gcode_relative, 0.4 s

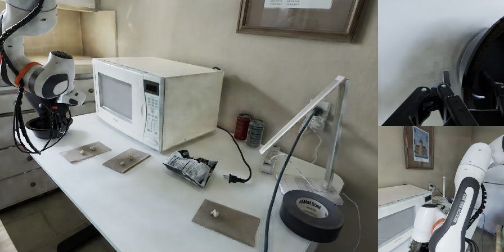R 394 482 42, -1 34 -94, -3 94 34, 42. Camera 60 -517 471, 71 60 -37, 67 -74 8

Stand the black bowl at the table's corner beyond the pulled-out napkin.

G91 G1 X0.7 Y-13.1 Z39.8 A0.0 B-0.1 C0.0 S42.0
